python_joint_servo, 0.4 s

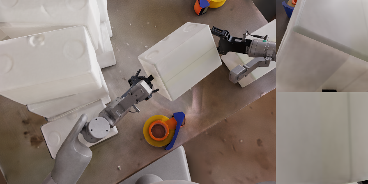R joints 25 65 -31 -78 -10 -49 28, 504 -277 185, 51 76 -40, 42 18 89, 71. L joints -11 27 37 -121 -14 38 -16, 408 -53 188, 57 -74 -37, -82 -54 -19, 0. Camera 190 29 997, 22 -4 -98, -19 -98 0
right.servo_j([0.437, 1.126, -0.535, -1.368, -0.169, -0.856, 0.489])
right.gripper.move(0.071)
left.servo_j([-0.190, 0.478, 0.651, -2.107, -0.236, 0.667, -0.275])
left.gripper.move(0.000)

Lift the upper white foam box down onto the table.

right.servo_j([0.830, 0.891, -0.745, -1.152, -0.109, -0.746, 1.032])
left.servo_j([-0.172, 0.285, 0.720, -2.041, -0.191, 0.875, -0.091])
